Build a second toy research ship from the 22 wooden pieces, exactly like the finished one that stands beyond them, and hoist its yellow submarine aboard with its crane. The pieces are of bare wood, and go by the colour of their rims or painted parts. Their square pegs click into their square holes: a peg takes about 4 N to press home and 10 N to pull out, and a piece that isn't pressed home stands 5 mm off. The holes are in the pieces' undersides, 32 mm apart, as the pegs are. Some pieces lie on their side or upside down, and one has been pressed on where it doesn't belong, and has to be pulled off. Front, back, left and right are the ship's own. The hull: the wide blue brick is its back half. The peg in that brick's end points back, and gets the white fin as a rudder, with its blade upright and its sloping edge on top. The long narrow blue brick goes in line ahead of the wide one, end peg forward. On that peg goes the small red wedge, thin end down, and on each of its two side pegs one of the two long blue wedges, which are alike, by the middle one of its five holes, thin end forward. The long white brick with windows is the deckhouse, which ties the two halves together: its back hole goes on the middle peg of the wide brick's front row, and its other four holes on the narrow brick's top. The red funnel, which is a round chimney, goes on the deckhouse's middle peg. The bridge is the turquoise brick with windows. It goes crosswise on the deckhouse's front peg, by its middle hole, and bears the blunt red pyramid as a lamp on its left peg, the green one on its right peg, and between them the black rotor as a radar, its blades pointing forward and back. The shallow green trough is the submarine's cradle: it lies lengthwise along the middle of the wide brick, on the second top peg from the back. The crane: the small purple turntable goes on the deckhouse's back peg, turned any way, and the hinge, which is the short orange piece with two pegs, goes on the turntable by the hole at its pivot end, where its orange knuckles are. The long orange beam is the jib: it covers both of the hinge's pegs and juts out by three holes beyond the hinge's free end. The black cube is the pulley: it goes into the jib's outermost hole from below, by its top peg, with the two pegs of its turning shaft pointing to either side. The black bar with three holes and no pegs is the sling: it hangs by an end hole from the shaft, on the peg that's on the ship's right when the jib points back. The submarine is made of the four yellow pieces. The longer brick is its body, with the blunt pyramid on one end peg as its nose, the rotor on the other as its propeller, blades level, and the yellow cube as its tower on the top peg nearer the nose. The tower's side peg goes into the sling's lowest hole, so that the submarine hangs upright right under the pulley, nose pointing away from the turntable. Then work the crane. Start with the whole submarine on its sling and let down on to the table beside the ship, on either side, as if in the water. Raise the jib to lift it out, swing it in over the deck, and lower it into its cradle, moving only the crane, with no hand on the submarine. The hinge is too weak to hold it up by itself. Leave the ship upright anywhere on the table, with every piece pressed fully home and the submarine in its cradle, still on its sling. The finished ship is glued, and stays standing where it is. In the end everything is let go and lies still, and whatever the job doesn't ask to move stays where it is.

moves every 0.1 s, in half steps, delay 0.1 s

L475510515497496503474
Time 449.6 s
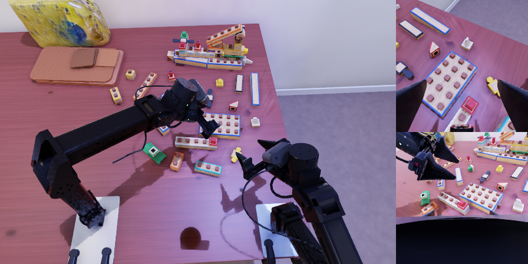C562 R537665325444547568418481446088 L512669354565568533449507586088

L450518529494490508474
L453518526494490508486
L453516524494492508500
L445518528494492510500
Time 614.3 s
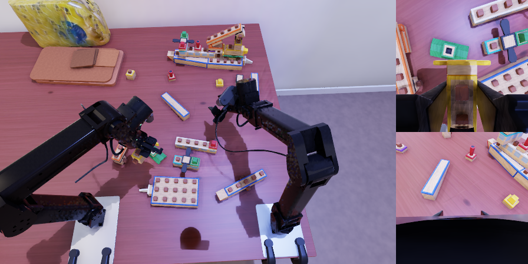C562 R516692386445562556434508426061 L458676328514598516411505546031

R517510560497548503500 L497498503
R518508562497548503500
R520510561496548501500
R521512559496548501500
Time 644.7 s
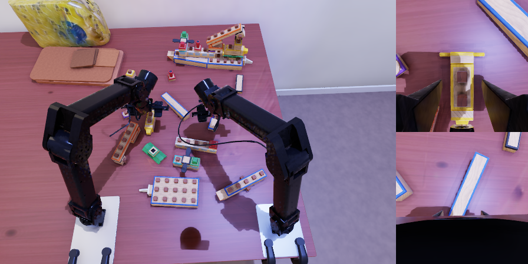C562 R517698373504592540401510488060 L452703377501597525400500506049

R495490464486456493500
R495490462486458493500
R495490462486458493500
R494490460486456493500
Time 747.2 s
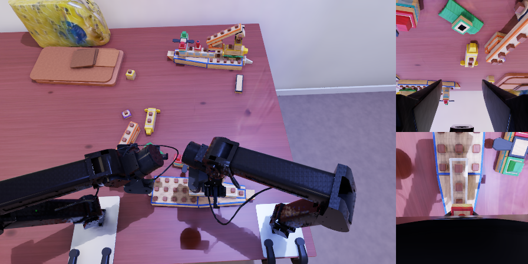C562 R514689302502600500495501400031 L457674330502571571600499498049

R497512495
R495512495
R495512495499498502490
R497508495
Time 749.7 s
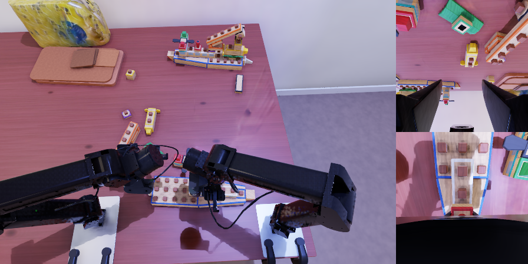C562 R513696301500600500496500400031 L457674330502571571600499498049

R508524498499500494490
R510522498499500494490
R510522498498500492490
R510520498498500492490
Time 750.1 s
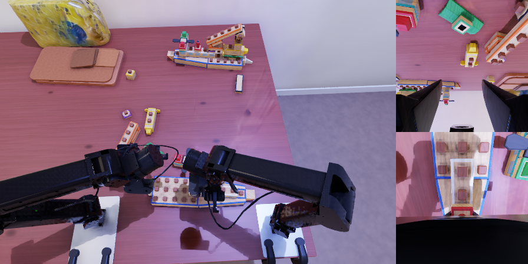C562 R513697301500600500496500400031 L457674330502571571600499498049

R506510499499500496490
R502502500
R502500501500500498490
R500498502500500500490
hold
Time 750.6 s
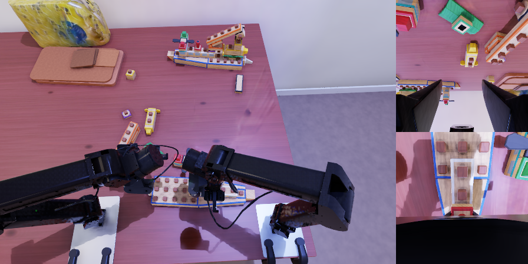C562 R513697301501600500496500400031 L457674330502571571600499498049

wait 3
R498498500500500500519
R500498500500500500519
R500498500500500500515
hold
hold
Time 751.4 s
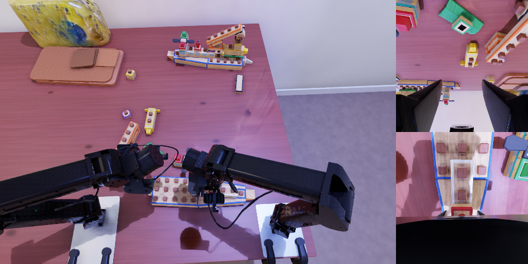C562 R513697301500600500496500400048 L457674330502571571600499498049

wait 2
R502476500
R502450500
R498430509500502508500
R498426515501504514500
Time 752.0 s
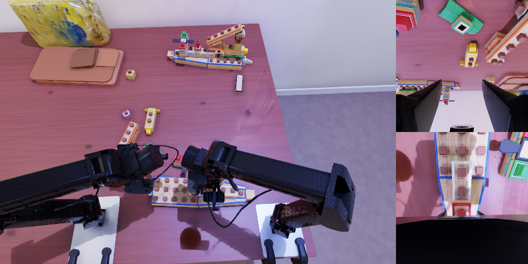C562 R513689302498600500496500400048 L457674330502571571600499498049

R485452537503508522500
R473480556503508528500
R473494554503506526500
R468512552505506528500
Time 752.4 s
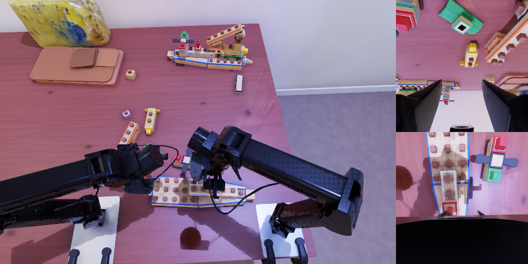C562 R510682310483599502490501401048 L457674330502571571600499498049

R468532553503506528500
R468532552505506528500
R469536547505506530513
R472540542505504528513
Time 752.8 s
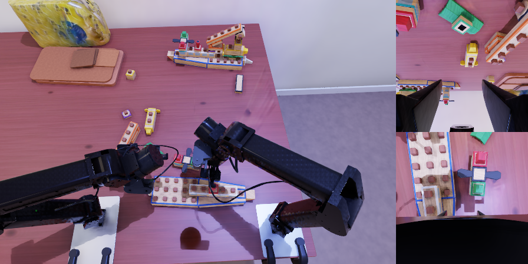C562 R506689319468595504485500401054 L457674330502571571600499498049

R473536540506504525506
R473526534505504521500
R483512521503502514500
R485512514502502510500
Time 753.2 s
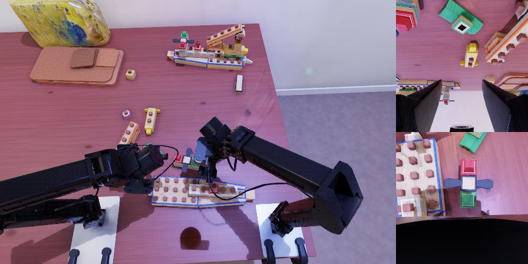C562 R503696324458591507483500402061 L457674330502571571600499498049

R485516512502502510500
R485518512502502508500
R486512512502502508500
R488510509502502508500
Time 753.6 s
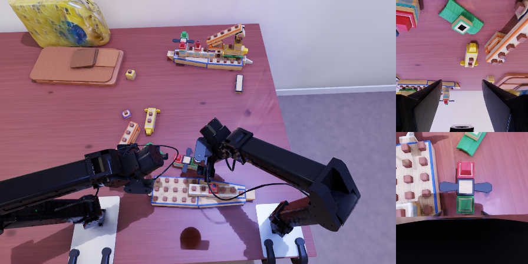C562 R501699325455589508483500402061 L457674330502571571600499498049

R488510509502502508500
R488510509501504506500
R488510509501504506500
R492506508
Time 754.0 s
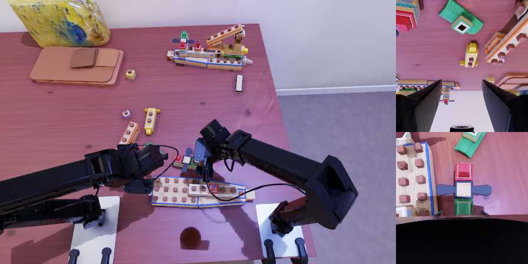C562 R499701326453588509481500402061 L457674330502571571600499498049

R493500506
R495498503
R495498503
R495498503
R495498503
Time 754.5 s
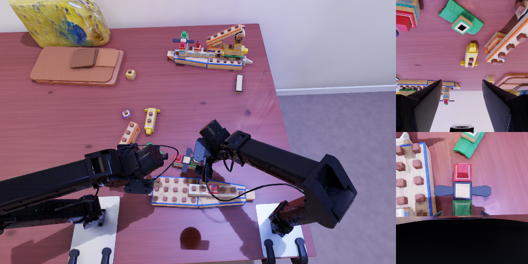C562 R499702327452587510481500402061 L457674330502571571600499498049

R497498503
hold
hold
hold
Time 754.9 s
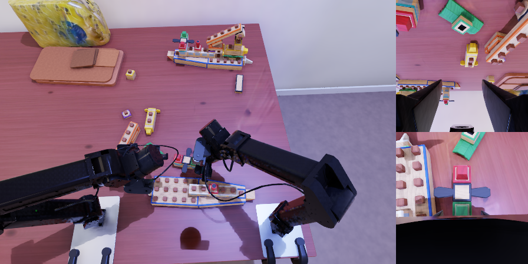C562 R499701327452587510481500402061 L457674330502571571600499498049

R490516502 L486508520491496498512
R480534503 L475516541484490496512
R478538503 L472524552478488495507
R482532502 L473526556476490494500
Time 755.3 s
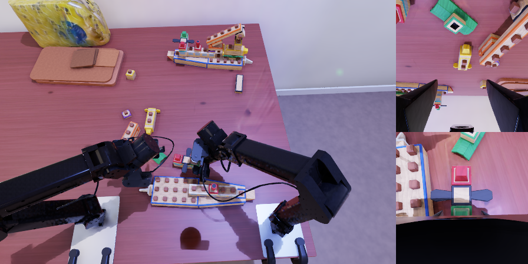C562 R496705327451587509481500402061 L453677335498575566600498505061

R485524506 L478520551480492493500
R491520504 L480520551480492493500
R493518504 L476524553478492493500
R496514501 L477522549480492493500
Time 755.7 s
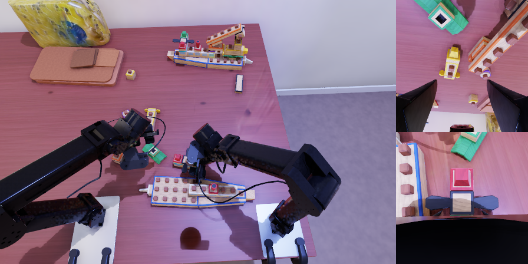C562 R493710328451587509481500402061 L446682347494585552598496517062

R500510500 L478522551480492493500
R502506501 L475524556477490491500
R502504501 L475522550478490493500
R502504500501500498460 L474524546478490493500
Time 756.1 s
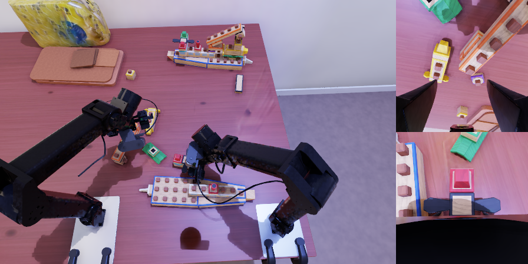C562 R493711328451587509481500402061 L440686358494592539596495526062

R502504500501500498460 L472526551475488492500
R502504501501500498460 L472524546478490493500
R502502501500500500469 L474524544476490494500
R502502501500500500469 L472528546473488492500
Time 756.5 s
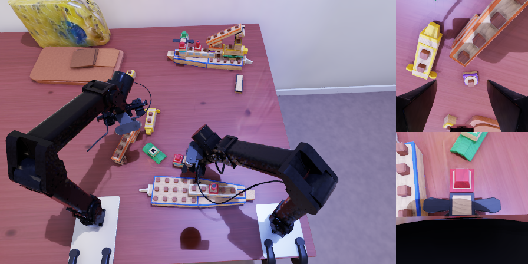C562 R493711328451587510481500402031 L434690368495596526593495535062

R502502500500500500469 L472528542476488494500
L474526537476490494500
L480522534478492493500
L482522527480492493500
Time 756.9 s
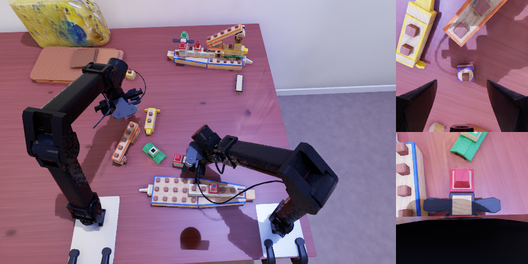C562 R493711328451587510481500402031 L428694378497599513590497544062

L486518518482494494500
L492514510486496495500
L495518505489496497500
L499522502491498496500
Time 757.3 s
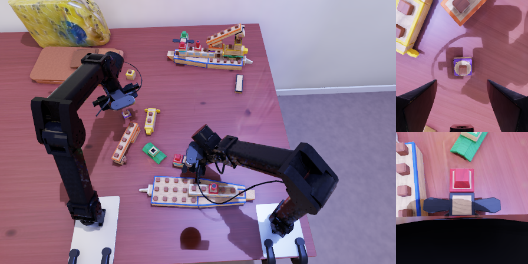C562 R493711328451586510481500402031 L425697382498600506588499548062

L500524500491498496500
L500520500491498498500
L500518502491498498500
L500520500493496498500
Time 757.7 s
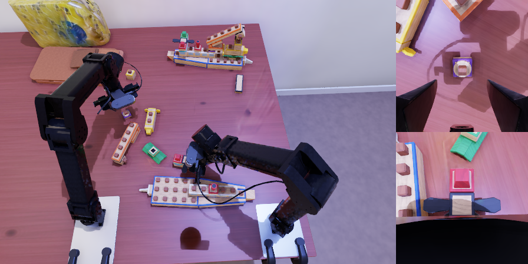C562 R493711328451586510481500402031 L425700383498600503587500549062

L498520499493496496500
L501514498493498498500
L503510497495498497500
L505506495
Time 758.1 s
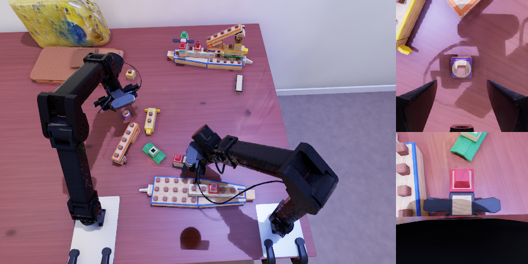C562 R493711328451586510481500402031 L424701384499600502586500550062

L505506495
L505506495
L505506495
L503506495
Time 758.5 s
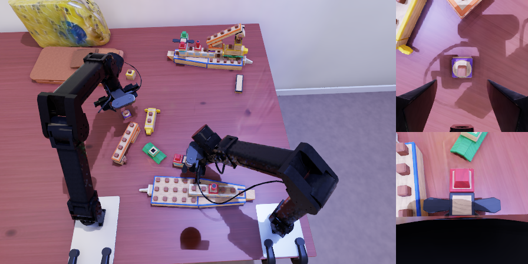C562 R493711328451586510481500402031 L424701384500600502586499551062

L501506496
L501504498
hold
hold
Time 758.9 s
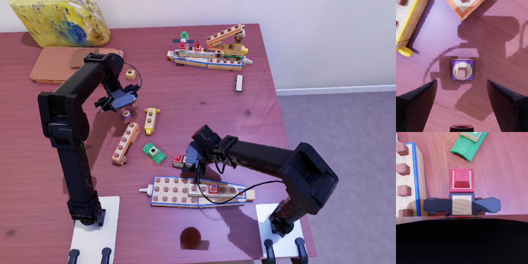C562 R493711328451586510481500402031 L425702383500600500586500551062

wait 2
R500472500 L500520500
R500444500 L500538500498502500500
R509430496500518502490 L500548502
R515430492501532506490 L501546506
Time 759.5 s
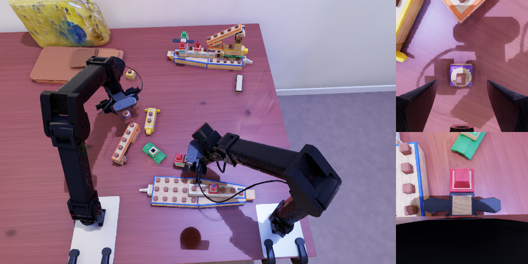C562 R495705328453588511477500403031 L425708382500600498586501551062

R531444484501542506490 L500534506
R540450480500544506490 L500524506
R542452479500546506490 L500512506
R540452480501546506490 L499504504
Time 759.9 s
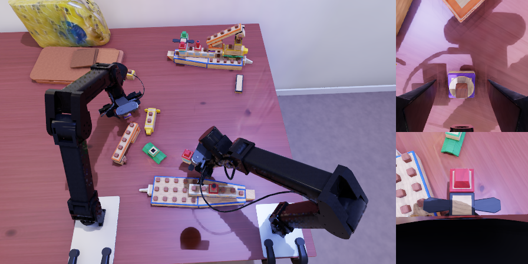C562 R504697324458588524452501412031 L425713383500600499586501550062

R542452479501544506490
R545452480501544506490
R547452480501546506490 L499500502502500500460
R548454479501546504490 L499500502502500500460
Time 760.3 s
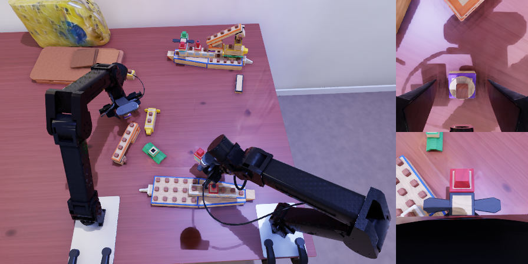C562 R513690319466588534430501428031 L425713383500600499586500550048

R548454479501546506490 L499500502502500500460
R547450482501546506490 L500498500502500500470
R544454479504548507490 L500498500502500500470
R541460475504548507490 L498498500500500500470
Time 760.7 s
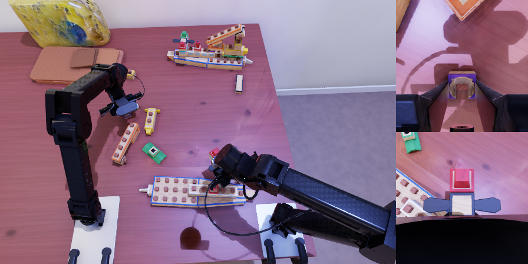C562 R523684314477588542413502450031 L425713383500600500586500550031

R535472468503548505490
R526480463503548505490
R517494454504550507490
R509502454506548509490
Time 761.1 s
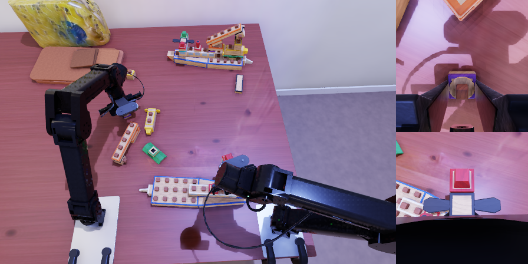C562 R528683306490588547403503474031 L425713383500600500586500550031

R505498472506536509490
R503498479504532509490
R499500480504528509490
R499504480504526507490
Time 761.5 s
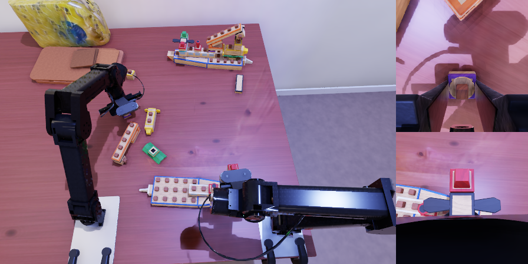C562 R529686299499588548400503493031 L425713383500600500586500550031

R499498488506522507490
R499500496506514507490
R499502502503508505490
R497504505503504505490
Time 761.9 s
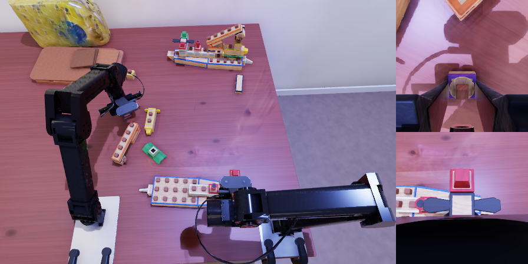C562 R529688297503587549400503502031 L425713383500600500586500550031

R497504503503502505490
R497506503503502505490
R497504503503502505490
R495498503503502505490
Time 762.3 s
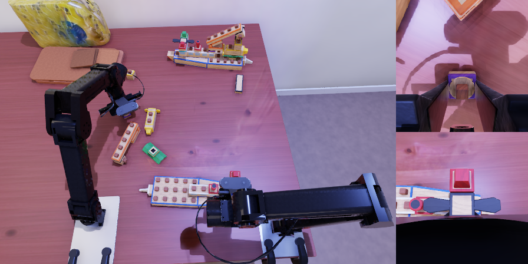C562 R530691297504587549400503503031 L425713383500600500586500550031

R495492503503502505490
R495490503503502505490
R497490503503500505490
R497490503503500505490
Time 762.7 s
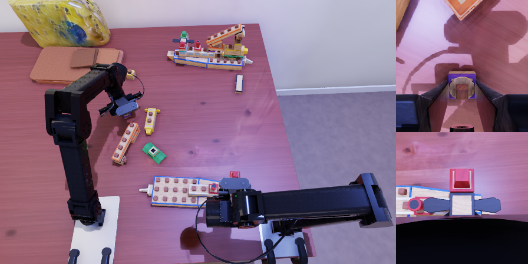C562 R530691297504587549400503504031 L425713383500600500586500550031

R497490503503500505490
R497492503
R497494503
R499496502
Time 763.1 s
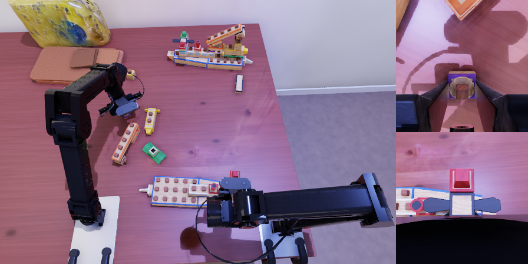C562 R529690297502587550400500504031 L425713383500600500586500550031

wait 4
R500502500
R500504498500502502490
R500506500
R500508500
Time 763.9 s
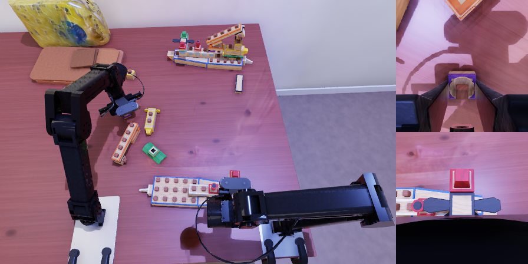C562 R529691297502587550400500504031 L425713383500600500586500550031

R500510500
R500510500
R498510500
R498510500
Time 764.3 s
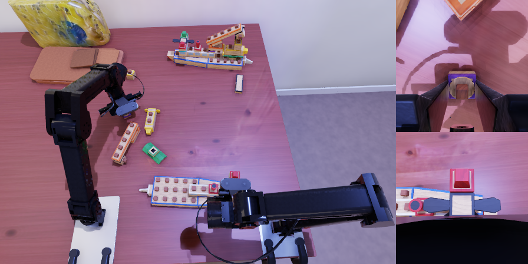C562 R529692297502587550400500504031 L425713383500600500586500550031

R500514500
R501518498498500499490
R502520493496500499490
R504524491493500498490
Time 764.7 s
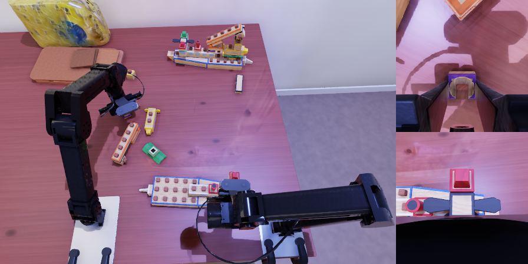C562 R529694297502586550400499504031 L425713383500600500586500550031

R505528488491500496490
R507528486488500495490
R507524486489500497490
R507522486489502497490
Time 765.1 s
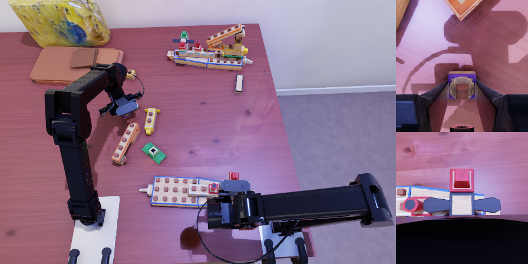C562 R529695297501586551400499504031 L425713383500600500586500550031

R502512491493502498490
R501504496496500499490
R501502498498500500490
R500498500
hold
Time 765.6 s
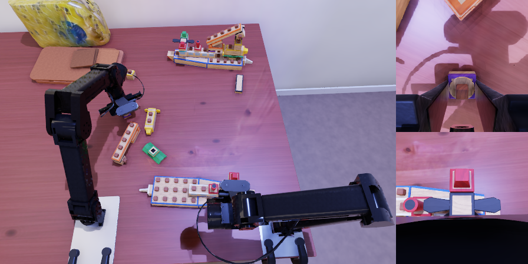C562 R529695297502586550400500504031 L425713383500600500586500550031

hold
hold
hold
hold
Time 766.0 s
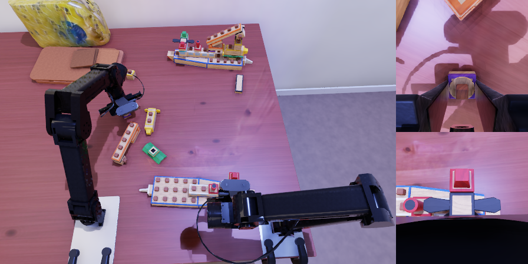C562 R529695297502587550400500504031 L425713383500600500586500550031

hold
R500500500500500500519
R500500500500500500518
R500500500500500500515
hold
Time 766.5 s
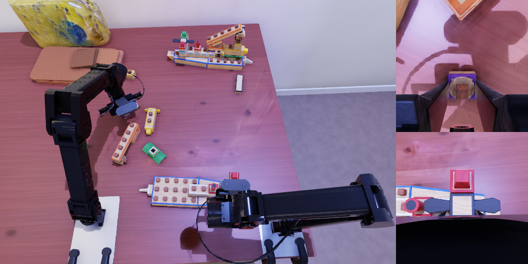C562 R529694297501587550400499504048 L425713383500600500586500550031

hold
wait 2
R499480488 L500470500
R500458475 L500442498
R510440489500516500500 L520420474500488500490
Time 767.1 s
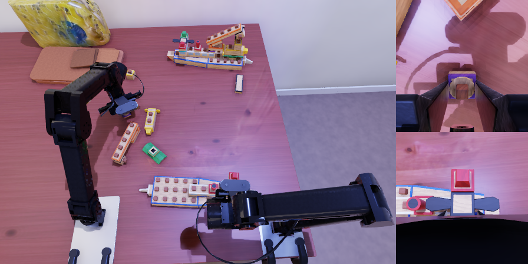C562 R528691295500587550400499503049 L425709383500600499586500550031

R521434511500530498500 L541412450500476500490
R526448529500534498500 L549428442500472498490
R528464536500530498500 L545448441498474499490
R526470539498526499500 L540460445498474499490
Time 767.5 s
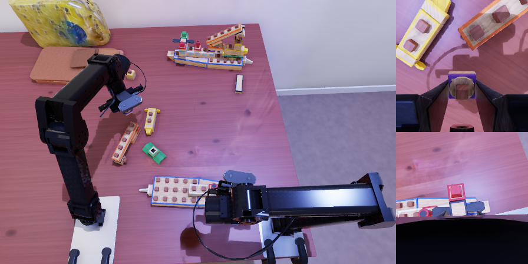C562 R532680300510586549403499522049 L433695374500600500579500561031

R517480525498514499500 L527472466500482498490
R517490527500512498500 L528478464500482498490
R522496540500518498500 L538480453500480498490
R523494550500522500500 L552472444500478498490
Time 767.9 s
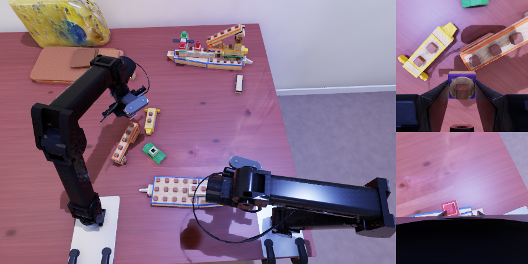C562 R536678307517587547406500535049 L439690366499600499572501569031

R512496532500512500500 L534480463500484498490
R513498534500512500500 L531492461500482498490
R518498545500518500500 L539496451500480498490
R520498553500522502500 L554492443501478496490
